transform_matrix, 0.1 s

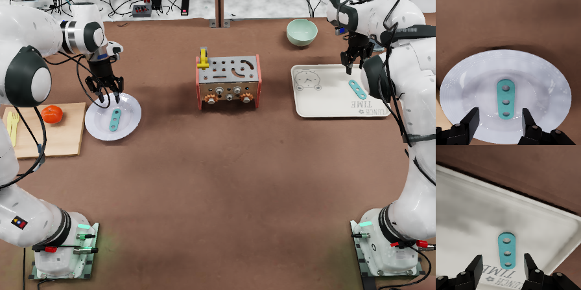R 624 -545 73, -38 -17 -91, 39 -92 1, 57. L 489 433 83, -40 1 -92, -6 -100 2, 57. Camera -188 -2 1049, 44 2 -90, -1 -100 -2
right matrix: 0.836 0.391 -0.385 0.624 0.352 -0.921 -0.169 -0.545 -0.420 0.006 -0.907 0.073; gripper: 0.057
left matrix: 0.915 -0.058 -0.399 0.489 -0.059 -0.998 0.008 0.433 -0.399 0.016 -0.917 0.083; gripper: 0.057

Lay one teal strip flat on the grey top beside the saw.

right matrix: 0.837 0.391 -0.383 0.624 0.353 -0.920 -0.168 -0.544 -0.419 0.005 -0.908 0.075; gripper: 0.058
left matrix: 0.910 -0.067 -0.410 0.495 -0.059 -0.998 0.034 0.429 -0.411 -0.007 -0.912 0.079; gripper: 0.058
